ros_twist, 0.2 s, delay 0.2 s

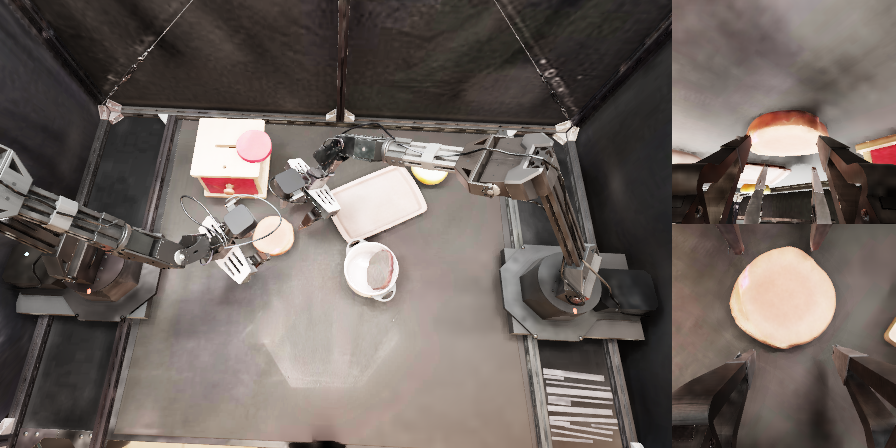R 148 95 40, -40 51 -76, 77 64 2, 59. L 75 168 36, 42 -51 -75, 76 65 -2, 58. Camera -199 -5 871, 37 0 -93, 4 -100 2

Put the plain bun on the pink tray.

right_twist: {linear: {x: 0.001, y: 0.000, z: -0.029}, angular: {x: 0.00, y: 0.00, z: 0.00}}
right_gripper: {position: 0.059}
left_twist: {linear: {x: -0.003, y: -0.002, z: -0.025}, angular: {x: 0.03, y: -0.01, z: 0.01}}
left_gripper: {position: 0.058}
